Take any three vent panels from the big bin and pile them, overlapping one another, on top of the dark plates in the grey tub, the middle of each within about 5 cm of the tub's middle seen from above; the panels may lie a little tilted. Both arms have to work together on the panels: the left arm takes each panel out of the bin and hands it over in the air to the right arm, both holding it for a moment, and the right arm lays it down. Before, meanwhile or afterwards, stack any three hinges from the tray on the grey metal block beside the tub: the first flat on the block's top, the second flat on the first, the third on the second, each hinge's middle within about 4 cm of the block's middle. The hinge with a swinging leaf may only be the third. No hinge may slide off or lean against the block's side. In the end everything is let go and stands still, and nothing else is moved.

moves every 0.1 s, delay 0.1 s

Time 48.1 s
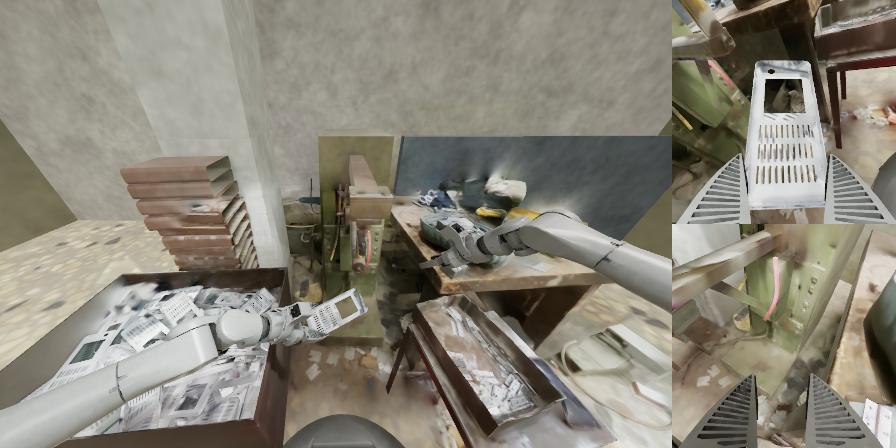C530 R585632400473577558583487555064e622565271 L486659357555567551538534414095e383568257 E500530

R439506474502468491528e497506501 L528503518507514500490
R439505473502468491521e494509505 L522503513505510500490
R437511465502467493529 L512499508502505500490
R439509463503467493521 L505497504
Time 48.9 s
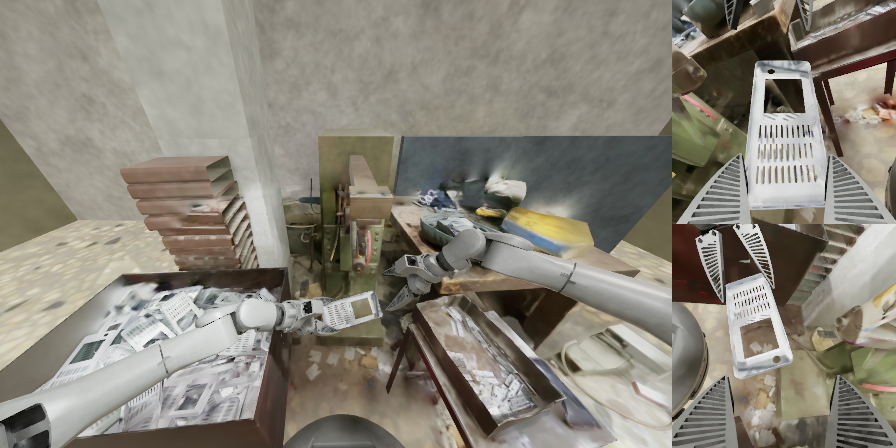C530 R539641372452582531501465594118e621567270 L496661362564563544521540411095e388573266 E500530

R472510471505485497500
R482508479503491499500
R492505490501496499500
R498504495
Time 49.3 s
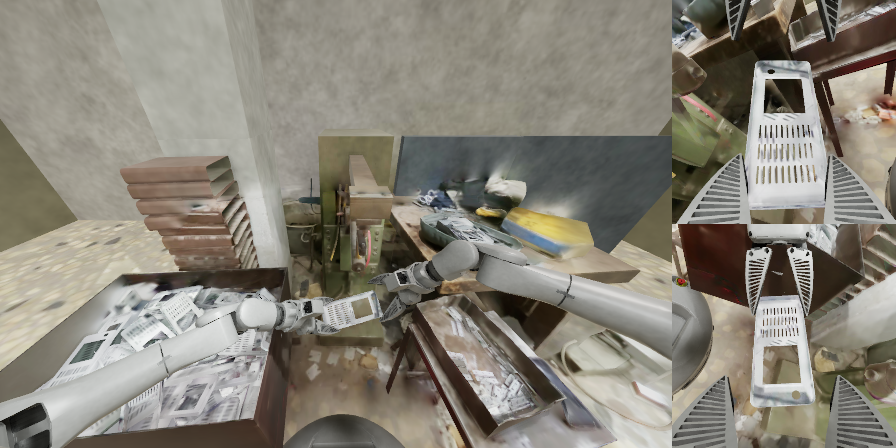C530 R529643363449582528481458589118e620570268 L497661362564563544521540411095e388573266 E500530

R499502498
hold
hold
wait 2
R499504501
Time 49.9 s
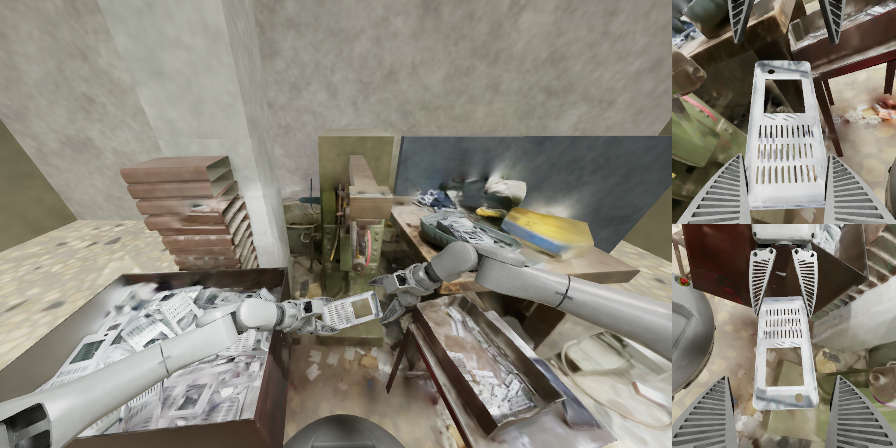C530 R529644363450582528480458589118e620570268 L497661362564563544521540411095e388573266 E500530

R498508504
R494516509500499498500
R491523513501498497500
R489520513
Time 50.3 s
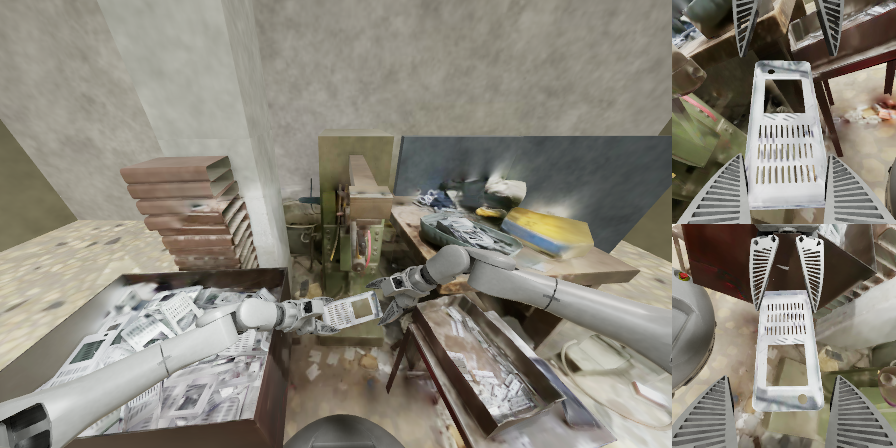C530 R528650365452583527478459588118e618573270 L497661362564563544521540411095e388573266 E500530

R490516510
R493512507
R494508507
R496504505500500500460
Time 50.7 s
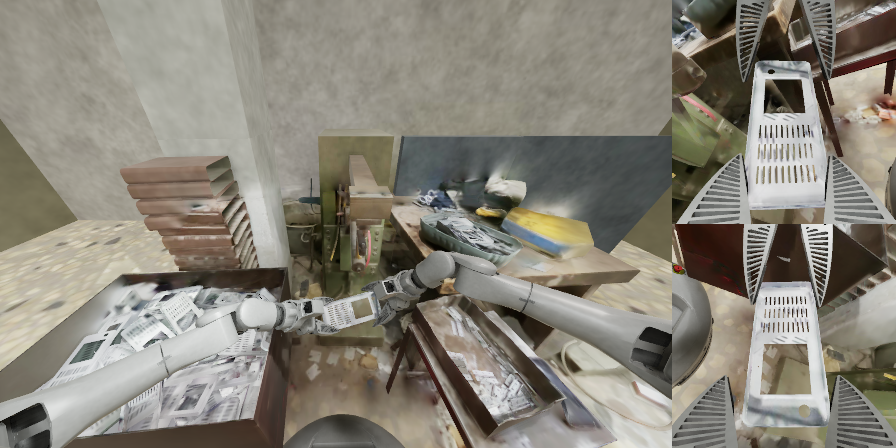C530 R525656368452584527477459588118e613578273 L497661362564563544521540411095e388573266 E500530

R498501503500500500460
R500500502500500500477
R500501501500500500481
R500501501500500500481
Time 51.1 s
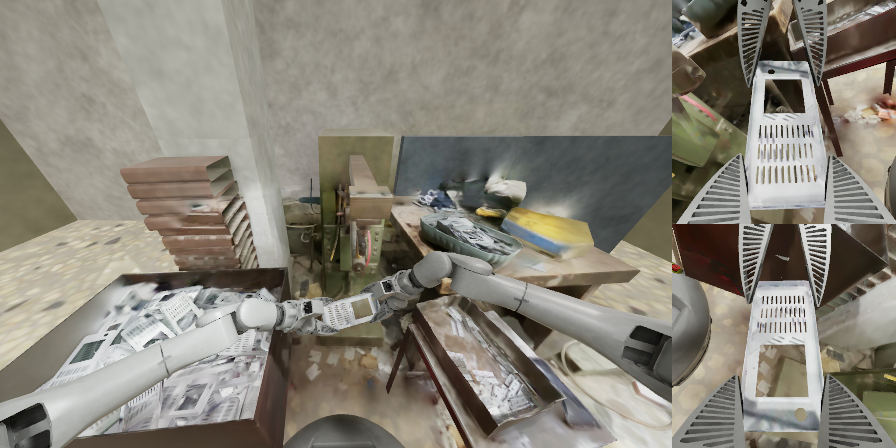C530 R524657369452584527477459588096e612579274 L497661362564564544521540411095e388573266 E500530

R500500500500500500481
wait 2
L500498500501500500520
L499498499501500500520
L496495497500500500516
